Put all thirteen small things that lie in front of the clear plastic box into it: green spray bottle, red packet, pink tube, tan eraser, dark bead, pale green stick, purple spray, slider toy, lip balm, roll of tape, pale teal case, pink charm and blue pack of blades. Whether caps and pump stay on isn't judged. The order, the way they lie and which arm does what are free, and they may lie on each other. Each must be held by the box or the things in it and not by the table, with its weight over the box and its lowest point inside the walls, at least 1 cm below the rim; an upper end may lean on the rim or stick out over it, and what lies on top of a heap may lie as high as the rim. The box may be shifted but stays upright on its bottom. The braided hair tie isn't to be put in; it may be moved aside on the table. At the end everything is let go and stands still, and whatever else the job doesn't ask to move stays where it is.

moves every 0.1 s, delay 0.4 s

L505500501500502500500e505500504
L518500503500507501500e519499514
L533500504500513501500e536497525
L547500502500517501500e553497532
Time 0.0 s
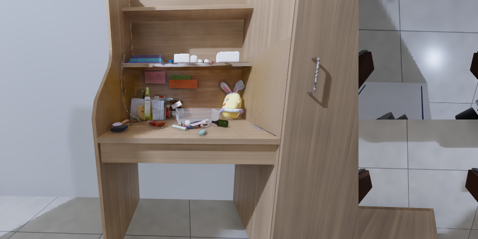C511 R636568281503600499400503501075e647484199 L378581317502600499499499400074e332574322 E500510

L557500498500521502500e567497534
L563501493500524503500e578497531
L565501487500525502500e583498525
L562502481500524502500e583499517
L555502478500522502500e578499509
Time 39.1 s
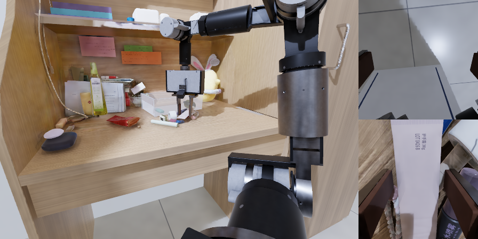C518 R507549415500600500409500541039e566471355 L411582213497600495527496404074e363571203 E438517

R500500500500500500494
R500494500500500500494
R500488500500500500504
R500487500
R500487500
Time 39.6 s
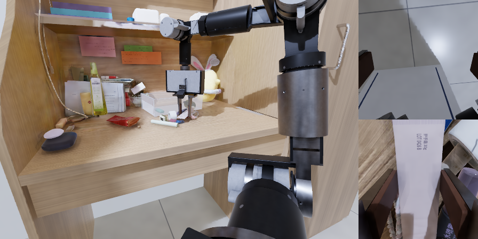C518 R507549416500600500409500541032e566471355 L411582213497600495527496404074e363571203 E438517

R499487500500502500500
R499487500500504500500
R500487500500508500500
R500487500500511500500
R500487501500512500500
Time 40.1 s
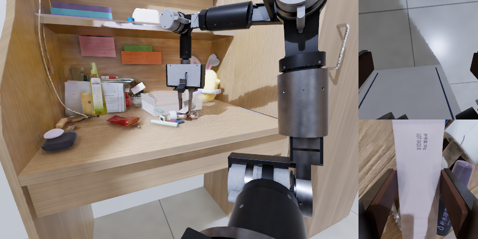C518 R507542415500600500409500543032e566471354 L411582213497600495527496404074e363571203 E438517

R499487501500513500500
R499487500500513500500
R500487500500512500500
R500487500500512500500
R499487500500513500500
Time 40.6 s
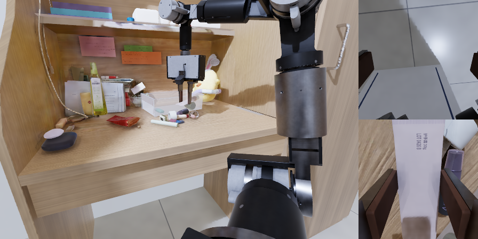C518 R507535415500600500420500560032e562470352 L411582213497600495527496404074e363571203 E438517

R499492501501507500500
R500498501
hold
hold
R494499506501501500500e496501507
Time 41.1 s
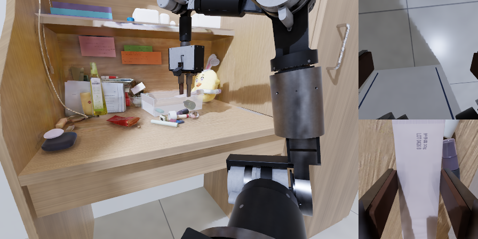C518 R507528415500600500435500576032e558469351 L411582213497600495527496404074e363571203 E438517

R479498523503506500500e486504521
R462498542506512502500e474509537
R454500553507516504500e470513545
R455502554506518505500e470517546
R464504546504516506500e475517538
R479505529502510504500e485512523
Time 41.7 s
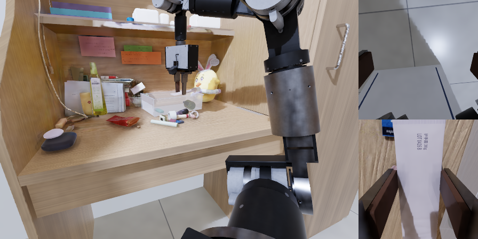C518 R499527426499600506443494582032e553471358 L411582213497600495527496404074e363571203 E438517

R493503510501504501500e494505509
hold
hold
hold
hold
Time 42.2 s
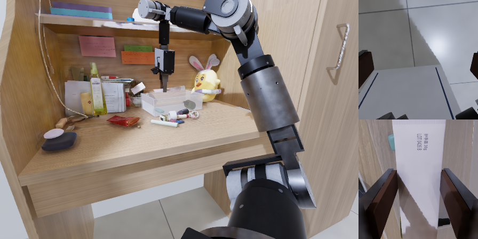C518 R484528446494599515465484592032e543477375 L411582213497600495527496404074e363571203 E438517

R500505500
R500511500
R500512500
R500512500
R501512500
R501512500
R501512500
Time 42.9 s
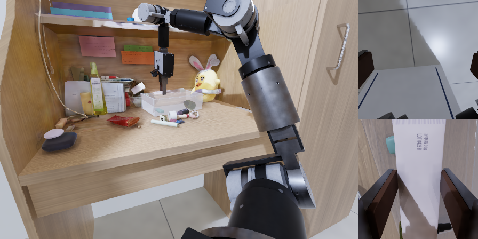C518 R483532446494599515465484592032e544477375 L411582213497600495527496404074e363571203 E438517

R501512500
R500512500
R500512500
R501513500
R501513500
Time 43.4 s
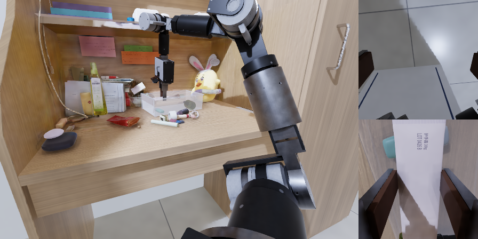C518 R484539446494599515465484592032e546477375 L411582213497600495527496404074e363571203 E438517

R501510500
R501507500
R500503500500500500514
R500500500500500500509
hold
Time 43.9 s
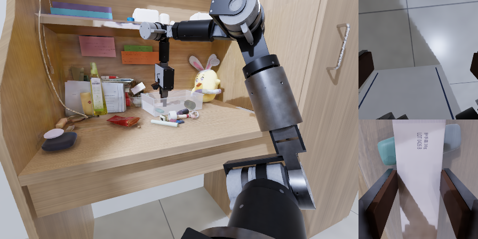C518 R484545446494599515465484592032e547477375 L411582213497600495527496404074e363571203 E438517

hold
hold
hold
hold
R500495500
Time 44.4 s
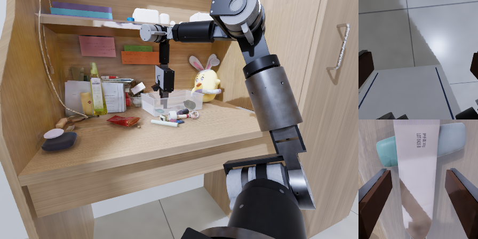C518 R484546446494599515465484592042e547477375 L411582213497600495527496404074e363571203 E438517

R500490500500499500500
R500489500500497500500
R499489500500496499500
R499489500500495499500
R499489500500495500500
R500488500501496500500
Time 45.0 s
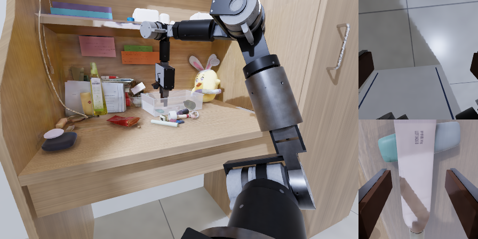C518 R484543446494599514463484592042e547477375 L411582213497600495527496404074e363571203 E438517

R500489500501496499500
R499489500500495499495
R499489500500495500495
R500489500500496500500
R500488500500496499500
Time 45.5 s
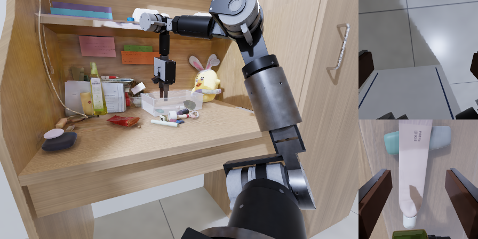C518 R484536446494599515455484588042e546477376 L411582213497600495527496404074e363571203 E438517

R499489500501496499500
R499489500501495499500
R500493500
hold
hold
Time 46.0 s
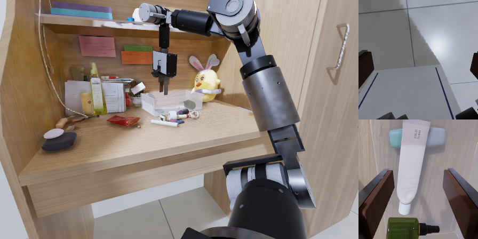C518 R484530446494599515448485584038e544478377 L411582213497600495527496404074e363571203 E438517

hold
R505500495500497499500e505497496
R519500484500490497500e518491484
R536501473500482494500e530486472
R546502468500480493500e537485465
R544504470499483495500e535489467
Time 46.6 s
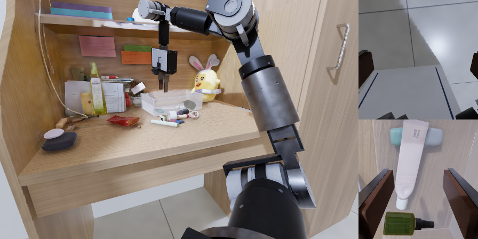C518 R485528445495599514443485581038e546477374 L411582213497600495527496404074e363571203 E438517

R530504481499490497500e524494478
R511501493500497499500e509498492
R502500499
hold
hold
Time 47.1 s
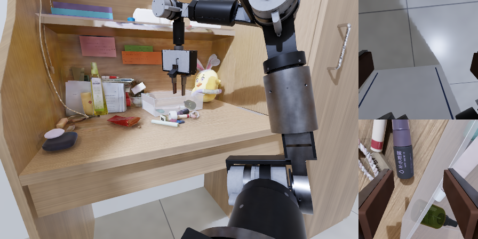C518 R504530431501599512420493560038e558472362 L411582213497600495527496404074e363571203 E438517

hold
R500505499
R500511499
R500512500
R500512500
R500513499
R500512499
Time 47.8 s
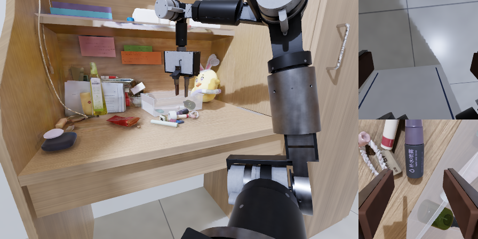C518 R504533430500599512420493560038e561471360 L411582213497600495527496404074e363571203 E438517

R501512500
R501513500
R500512499
R500512499
R501512500
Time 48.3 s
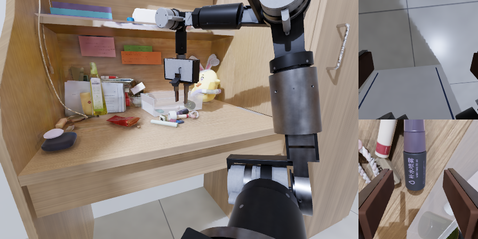C518 R504540430500599512420493559038e562472360 L411582213497600495527496404074e363571203 E438517

R501512500
R500513500
R501513500
R501510500
R500508500
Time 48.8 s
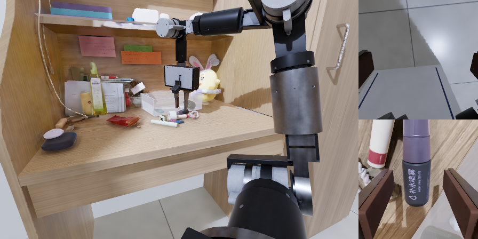C518 R504546430500599512420493559038e563472360 L411582213497600495527496404074e363571203 E438517

R500506500
R501504500
R501502500500500500494
R500500500500500500494
R500500500500500500488
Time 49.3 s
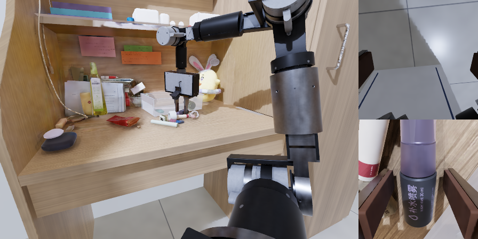C518 R504551430500599512420493559038e563472360 L411582213497600495527496404074e363571203 E438517

R500500500500500500488
R500500500500501500489
R500500500500500500490
R500500500500500500494
R500500500500500500494
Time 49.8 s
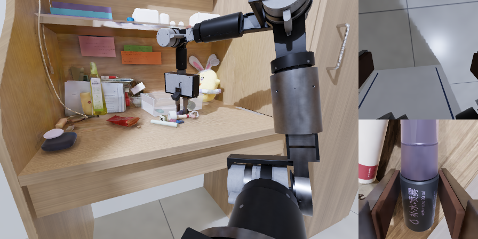C518 R504552430500599512420493559027e563472361 L411582213497600495527496404074e363571203 E438517

R500495500500500500494
R500489500500500500504
R500487500
R499487500
R499487500
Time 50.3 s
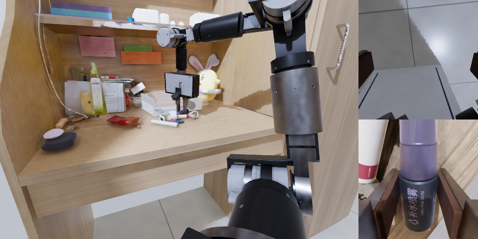C518 R505551430501599512420493560026e563472360 L411582213497600495527496404074e363571203 E438517

R500487500
R500487500
R499488500
R499488500
R499487501
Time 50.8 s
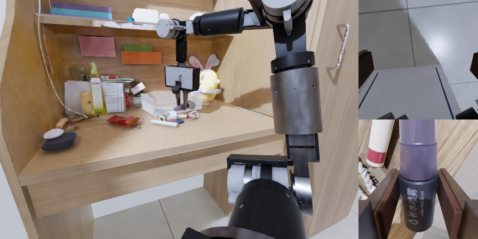C518 R505544430501599512420493560026e563472360 L411582213497600495527496404074e363571203 E438517

R499487501
R500488500
R500488500
R499487500
R499487500
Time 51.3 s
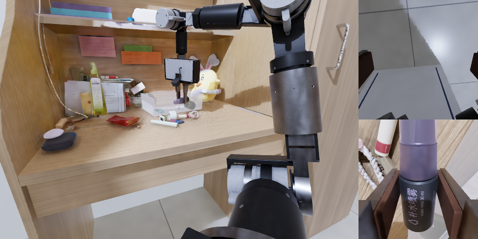C518 R505537430500599512420493560026e562471360 L411582213497600495527496404074e363571203 E438517

R499487500
R500487500
R500488500
R499494500
hold
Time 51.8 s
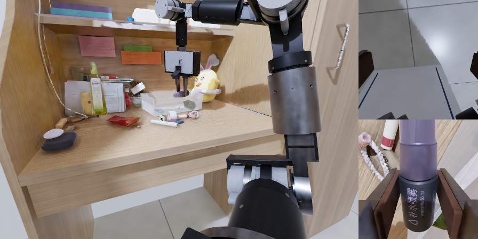C518 R505530430500599512420493560026e560471360 L411582213497600495527496404074e363571203 E438517

hold
hold
R498500504501502500500e497500502
R493501516503508502500e493502507
R488503530505516504500e488504514
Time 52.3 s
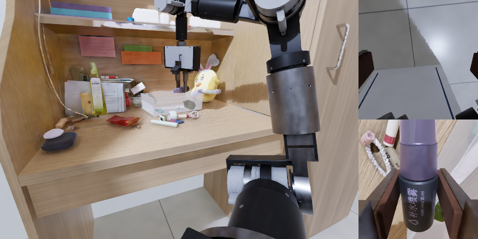C518 R505527430500599512420493560026e559472361 L411582213497600495527496404074e363571203 E438517

R486505541507521505500e485506519
R485505546508522505500e483507521
R485505546507522506500e482508522
R487506542506520507500e484508520
R491505533505516505500e488507515
R495503520503510503500e493504509
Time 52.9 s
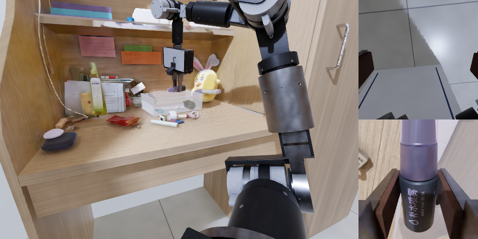C518 R499528448499597524443480580026e554474367 L411582213497600495527496404074e363571203 E438517

R498502507501503501500e498502503
hold
hold
hold
hold
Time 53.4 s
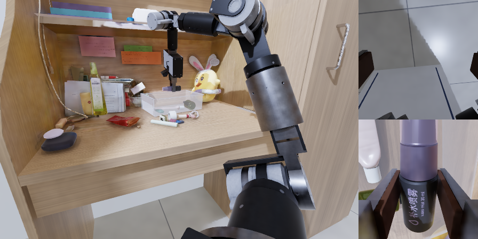C518 R494530463498595532466469589026e548476374 L411582213497600495527496404074e363571203 E438517

R500505500
R500510500
R501511500
R501511500
R501512500
R501512500
R500511500
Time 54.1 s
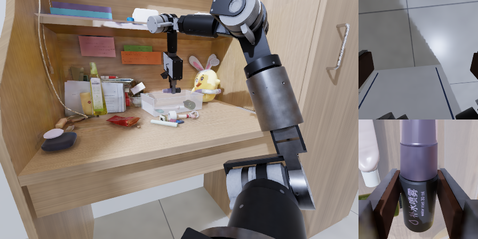C518 R494533463498595532466469589026e549476375 L411582213497600495527496404074e363571203 E438517

R500511500
R501511500
R501511500
R500512500
R500512500
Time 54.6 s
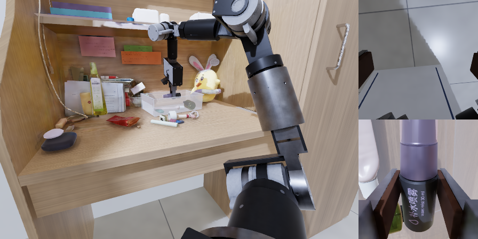C518 R494540463498595532466469589026e550476375 L411582213497600495527496404074e363571203 E438517

R501509500
R501507500
R501504500500500500514
R501500500500500500509
R500499500
